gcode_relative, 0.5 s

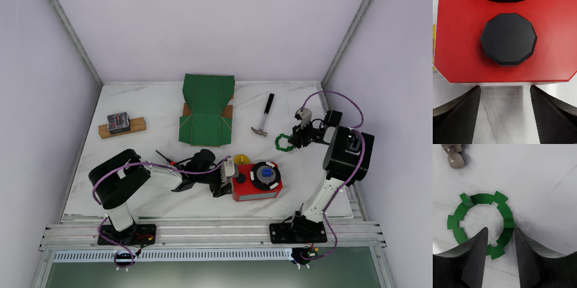R 403 -352 31, 58 55 -60, 66 -75 -6, 36. L 185 -65 40, 8 -85 -52, -100 -9 0, 64. Camera -184 -6 960, 51 -1 -86, -1 -100 0

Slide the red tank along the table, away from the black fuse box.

T1 G91 G1 X0.3 Y-0.3 Z-0.6 A-0.2 B0.3 C0.1 S35.7
T2 G91 G1 X6.1 Y-52.7 Z-0.5 A0.0 B0.0 C-0.2 S64.8
